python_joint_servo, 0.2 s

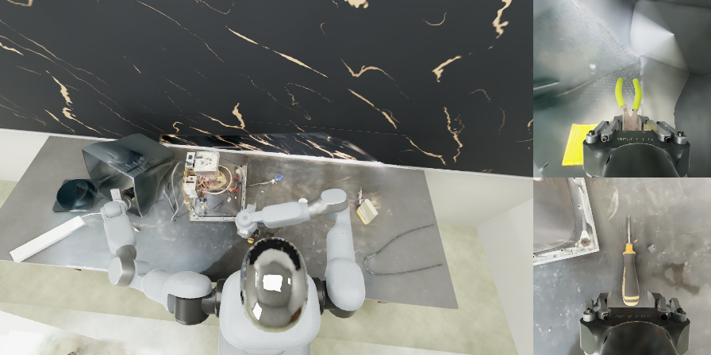R joints 7 81 -72 101 156 20 81, 340 70 63, 14 -3 -99, -24 -97 -1, 61. L joints 41 -36 -16 -36 -39 19 27, 629 709 51, 78 9 -61, 12 -99 0, 25. Camera -88 29 1347, 51 -3 -86, -3 -100 2
right.servo_j([0.123, 1.421, -1.265, 1.771, 2.724, 0.344, 1.419])
right.gripper.move(0.061)
left.servo_j([0.716, -0.623, -0.279, -0.637, -0.688, 0.333, 0.478])
left.gripper.move(0.025)

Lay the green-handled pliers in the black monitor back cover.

right.servo_j([0.097, 1.420, -1.293, 1.743, 2.706, 0.315, 1.387])
right.gripper.move(0.060)
left.servo_j([0.702, -0.638, -0.268, -0.603, -0.678, 0.314, 0.486])
left.gripper.move(0.000)
